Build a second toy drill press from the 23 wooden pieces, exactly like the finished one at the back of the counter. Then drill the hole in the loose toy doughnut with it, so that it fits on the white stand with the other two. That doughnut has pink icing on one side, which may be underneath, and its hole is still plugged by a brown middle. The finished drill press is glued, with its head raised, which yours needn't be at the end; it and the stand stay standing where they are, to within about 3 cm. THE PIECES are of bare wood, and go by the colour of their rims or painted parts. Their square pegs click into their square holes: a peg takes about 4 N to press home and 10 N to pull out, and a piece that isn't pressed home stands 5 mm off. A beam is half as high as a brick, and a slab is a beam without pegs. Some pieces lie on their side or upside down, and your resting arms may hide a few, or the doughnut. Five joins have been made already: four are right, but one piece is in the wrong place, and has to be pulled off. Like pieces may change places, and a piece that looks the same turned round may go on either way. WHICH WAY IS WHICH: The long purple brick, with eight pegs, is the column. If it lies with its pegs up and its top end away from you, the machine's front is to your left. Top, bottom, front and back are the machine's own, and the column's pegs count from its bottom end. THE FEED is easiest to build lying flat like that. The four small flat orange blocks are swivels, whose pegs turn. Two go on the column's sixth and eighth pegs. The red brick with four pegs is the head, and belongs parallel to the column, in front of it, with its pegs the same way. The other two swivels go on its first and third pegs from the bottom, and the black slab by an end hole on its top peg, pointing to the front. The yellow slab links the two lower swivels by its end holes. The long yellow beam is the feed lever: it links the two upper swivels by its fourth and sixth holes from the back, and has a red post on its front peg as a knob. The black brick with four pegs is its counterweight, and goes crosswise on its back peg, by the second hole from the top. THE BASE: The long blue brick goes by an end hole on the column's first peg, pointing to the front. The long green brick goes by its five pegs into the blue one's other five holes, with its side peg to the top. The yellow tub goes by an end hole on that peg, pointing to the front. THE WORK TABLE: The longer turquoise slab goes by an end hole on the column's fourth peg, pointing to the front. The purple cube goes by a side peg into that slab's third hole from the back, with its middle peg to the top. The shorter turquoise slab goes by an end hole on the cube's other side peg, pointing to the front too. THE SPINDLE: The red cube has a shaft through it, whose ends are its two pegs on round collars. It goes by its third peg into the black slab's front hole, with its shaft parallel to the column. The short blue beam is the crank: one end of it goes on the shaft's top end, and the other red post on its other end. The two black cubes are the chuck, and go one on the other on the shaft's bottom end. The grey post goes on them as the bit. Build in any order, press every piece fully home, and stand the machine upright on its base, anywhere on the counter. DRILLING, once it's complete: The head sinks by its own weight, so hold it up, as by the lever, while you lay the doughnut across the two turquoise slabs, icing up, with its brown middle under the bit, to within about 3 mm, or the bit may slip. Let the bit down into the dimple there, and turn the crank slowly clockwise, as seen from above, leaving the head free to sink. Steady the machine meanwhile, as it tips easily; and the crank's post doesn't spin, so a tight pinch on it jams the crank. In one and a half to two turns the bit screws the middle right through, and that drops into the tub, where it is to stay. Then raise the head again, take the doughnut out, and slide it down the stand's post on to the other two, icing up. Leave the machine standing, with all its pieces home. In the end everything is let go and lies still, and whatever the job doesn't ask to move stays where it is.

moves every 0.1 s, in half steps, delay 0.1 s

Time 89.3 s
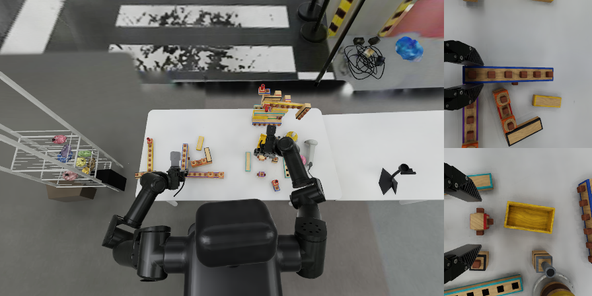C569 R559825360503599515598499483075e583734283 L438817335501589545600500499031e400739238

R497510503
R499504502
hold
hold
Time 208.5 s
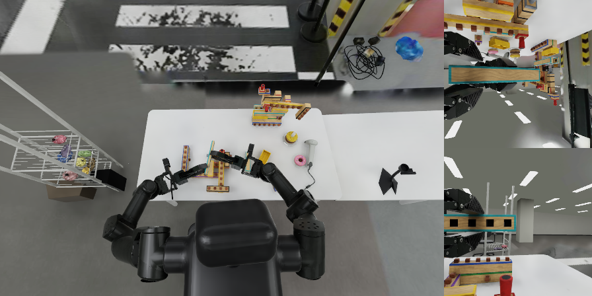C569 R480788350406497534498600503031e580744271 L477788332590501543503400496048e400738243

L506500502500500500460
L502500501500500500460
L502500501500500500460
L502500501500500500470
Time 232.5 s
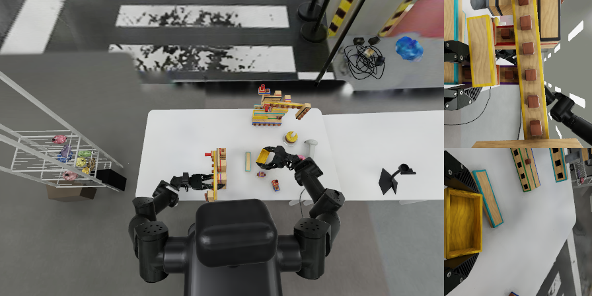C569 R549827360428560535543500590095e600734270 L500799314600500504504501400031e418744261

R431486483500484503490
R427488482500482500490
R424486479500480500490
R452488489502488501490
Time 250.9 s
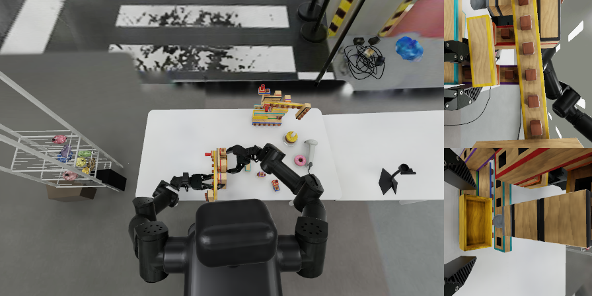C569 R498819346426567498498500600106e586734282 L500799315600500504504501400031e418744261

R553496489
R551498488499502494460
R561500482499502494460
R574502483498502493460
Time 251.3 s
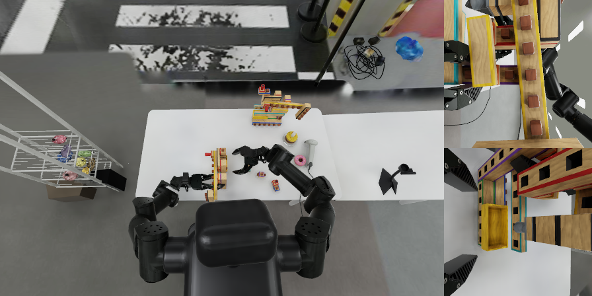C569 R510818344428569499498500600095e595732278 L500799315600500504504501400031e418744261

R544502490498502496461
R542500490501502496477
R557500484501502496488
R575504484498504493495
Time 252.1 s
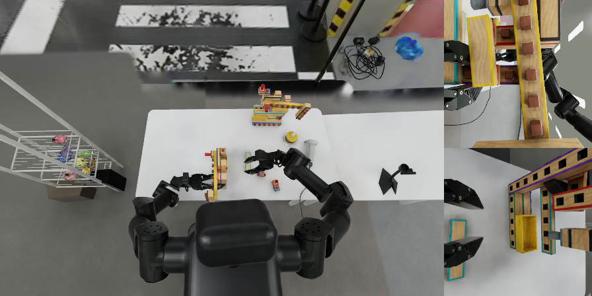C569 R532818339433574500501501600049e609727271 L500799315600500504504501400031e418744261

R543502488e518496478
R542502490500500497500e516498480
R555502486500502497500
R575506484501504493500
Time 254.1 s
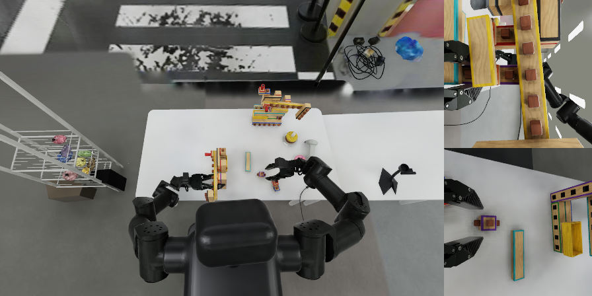C569 R562825331441581503505500600049e619722262 L500799315600500504504501400031e418744261

hold
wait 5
R494508501
R487516503501498498500
R483522502
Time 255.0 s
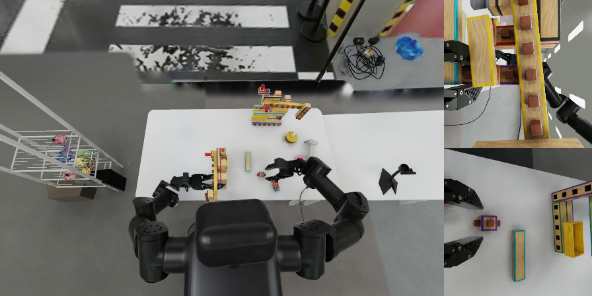C569 R561827331441581503505500600049e618723262 L500799315600500504504501400031e418744261

R483520502
R490514502
R495508503
R497504503500502500460
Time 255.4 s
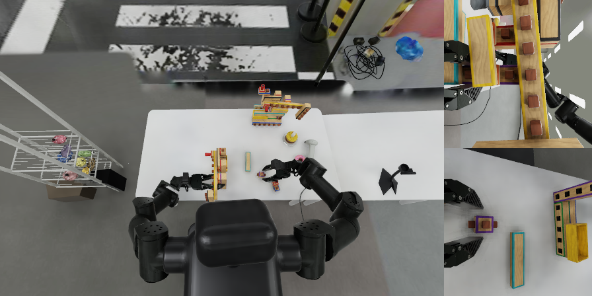C569 R558831331442581502504500600049e615725263 L500799315600500504504501400031e418744261

R497500503500500500460
R499498502500500500460
R499498502500500500470
R502498501500500500470
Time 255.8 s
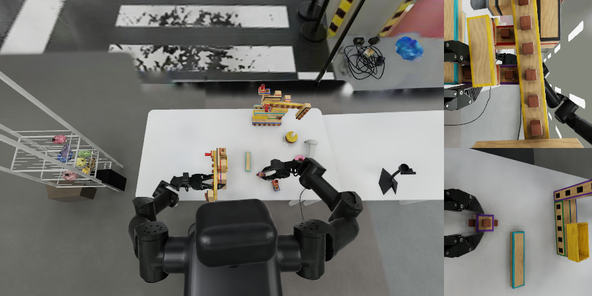C569 R558831331442581503505500600030e615725264 L500799315600500504504501400031e418744261

R502498501500500500470
R496480502
R493462502
R467456502
R443460500500496500490
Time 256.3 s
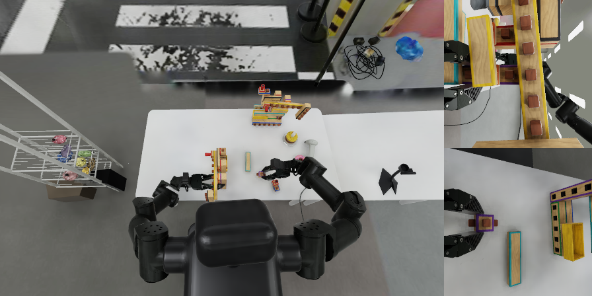C569 R557827331442582502505501600030e617724263 L500799315600500504504501400031e418744261

R442470499
R443472500
R437472498500496500490
R432470498
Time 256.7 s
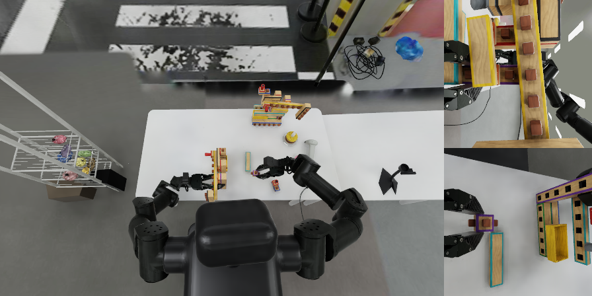C569 R546821331443582501503501600030e617723264 L500799315600500504504501400031e418744261

R433470500500496503490
R434470498500496503490
R434472498
R434472498502496501490
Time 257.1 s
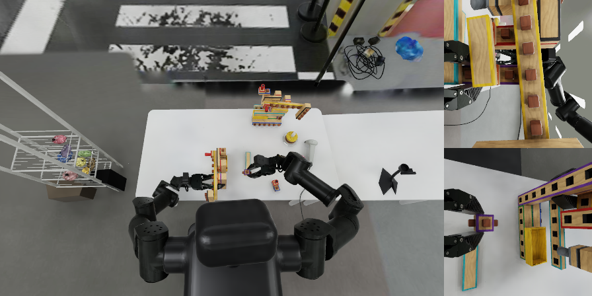C569 R533816331442581500501501600030e614724267 L500799315600500504504501400031e418744261

R432472498
R433472500502496501490e470520514
R436474499500494500490e470520514
R442478499
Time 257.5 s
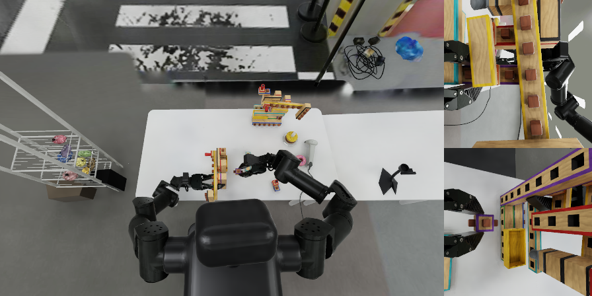C569 R520811330442581498498501600030e610727270 L500799315600500504504501400031e418744261

R450480501
R472488500
R476494498
R476498498502498501490
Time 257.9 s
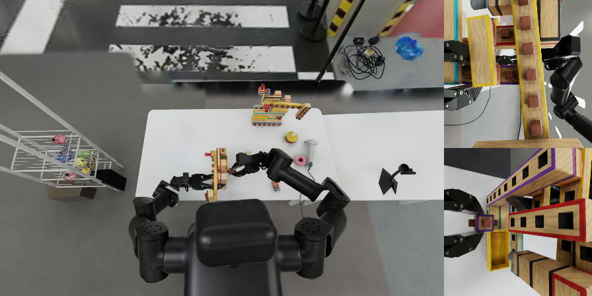C569 R512808330442581498498501600031e605729273 L500799315600500504504501400031e418744261

R473496499
R480496502
R487498503
R489500501
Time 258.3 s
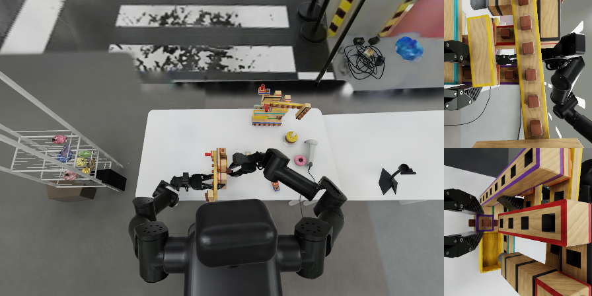C569 R507807330441581497496501600031e603730274 L500799315600500504504501400031e418744261

R487502500
R486500499
R487500500
R492500501
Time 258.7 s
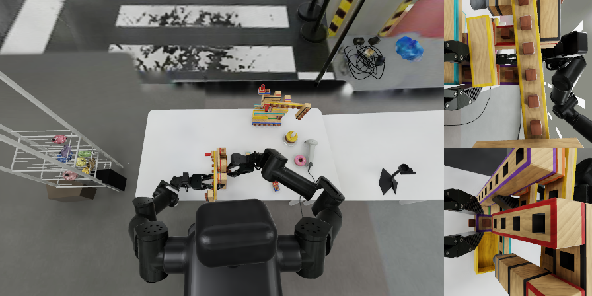C569 R505807330441581497496501600031e601731275 L500799315600500504504501400031e418744261

R496500502
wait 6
R500500500
R498498499
R496498499
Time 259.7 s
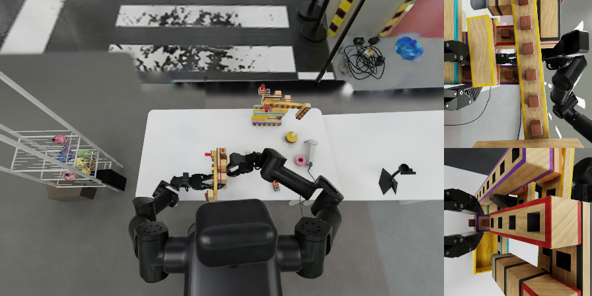C569 R504807330441581497497501600031e601731275 L500799315600500504504501400031e418744261

R493498499
R494498498
R496500499
R496500499
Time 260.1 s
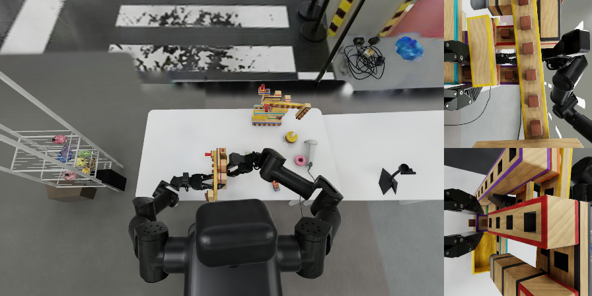C569 R503807330441581497497501600031e600731275 L500799315600500504504501400031e418744261

R496500499
hold
R496498499
R496500499
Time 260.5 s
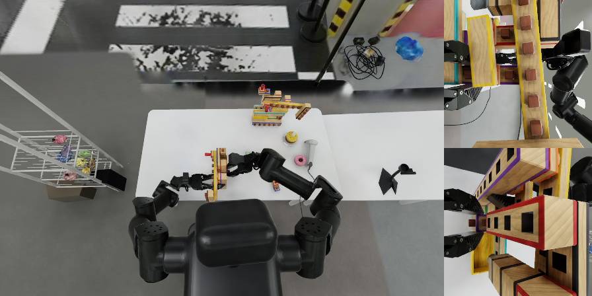C569 R503807330441581498497501600031e600731275 L500799315600500504504501400031e418744261

R494500501
R494500501
R494500501
hold
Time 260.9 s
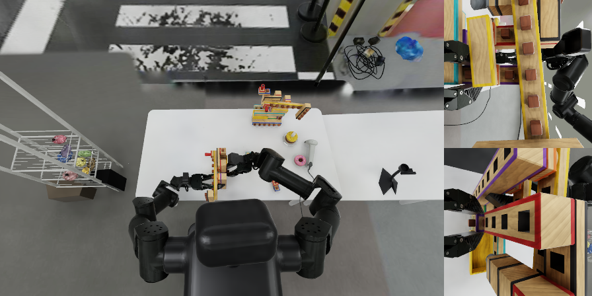C569 R502807330441581498497501600031e599731276 L500799315600500504504501400031e418744261

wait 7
R494500498500498500490
R488498498500496500490
R488498498
R487498497499496502490
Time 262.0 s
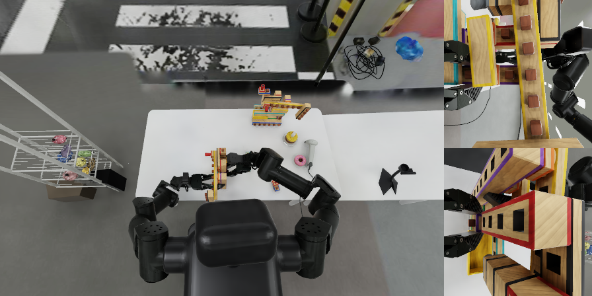C569 R501807330442581497495501600031e598731277 L500799315600500504504501400031e418744261

R484498497
R484496497502496501490
R485496496
R485494493
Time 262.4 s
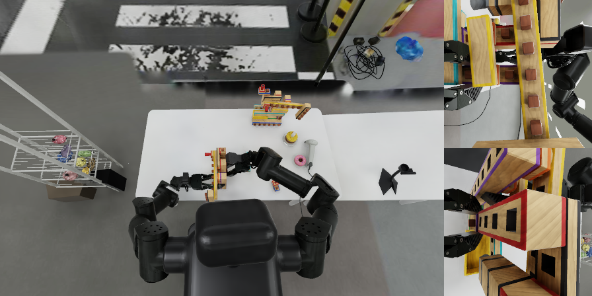C569 R500807330442581496494501600031e597731277 L500799315600500504504501400031e418744261

R485494493500496503490
R485494493
R487494494
R485494493
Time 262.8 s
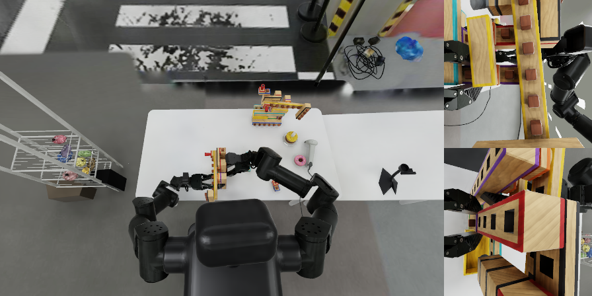C569 R500807330442581496493500600031e597731278 L500799315600500504504501400031e418744261

R485494493 L500502497
R485494493 L500502497
R485494493 L500502497
R487494494 L500502497
R487494494 L500502497
R491496495500500503490 L500502497
R498498496499502502490 L500502497
R500500497499504502490 L500502497
R504502498500506500490 L500502497
R508502499 L500502497
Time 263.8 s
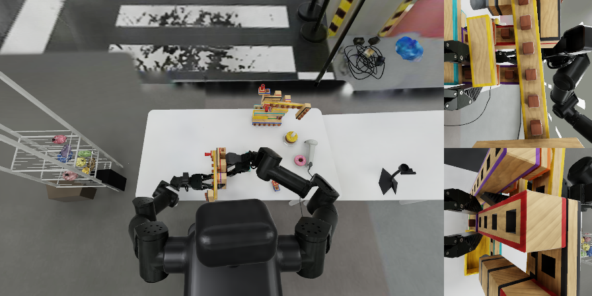C569 R500808330442581496495501600031e597732277 L500799315600500504504501400031e418744261

R507502501 L500502497
R504502501 L500502497
L500502497
L500502497
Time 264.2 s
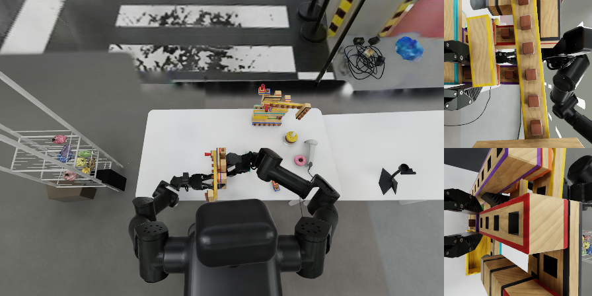C569 R500808330442581497496500600031e598732277 L500799315600500504504501400031e418744261

L500502497
L500502497
L500502497
L500502497
L500502497
R500500500 L500502497
R498498499 L500502497
R500498500498500499514
R500500500500500500513
R497500500500500500511
R496498499500500500505
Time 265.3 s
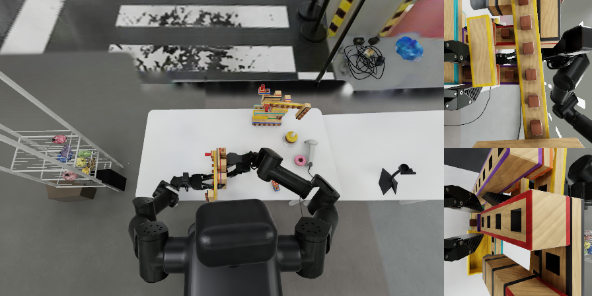C569 R501808330442581497496501600039e598732277 L500799315600500504504501400031e418744261

R496498499
R494498498
R496498499
hold
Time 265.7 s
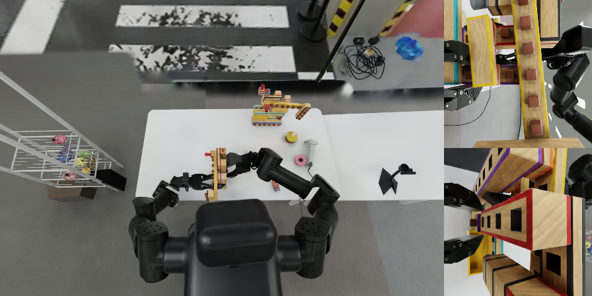C569 R501808330442581497497501600042e598732277 L500799315600500504504501400031e418744261

R510482500
R524464502
R532474508500516500500
R532492511498530499500
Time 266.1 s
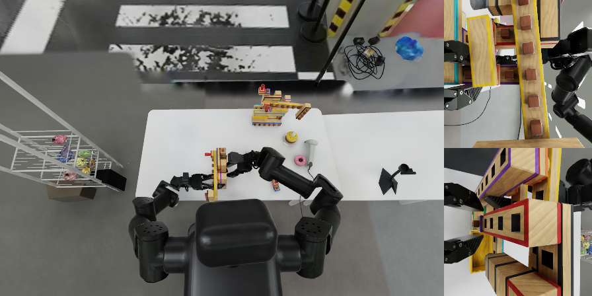C569 R503804331442581499498501600042e600731276 L500799315600500504504501400031e418744261

R531508500497536497506
R530514501497536497506
R527516499497536497505
R527516501497538497500
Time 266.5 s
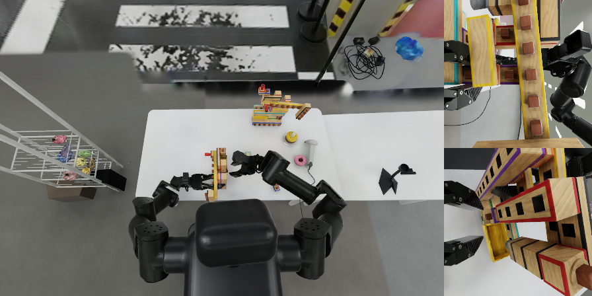C569 R510805332445583512524501597046e603733269 L500799315600500504504501400031e418744261

R524514499496536499500
R526514500496536499500
R526514503496538499500
R524516502496538499500
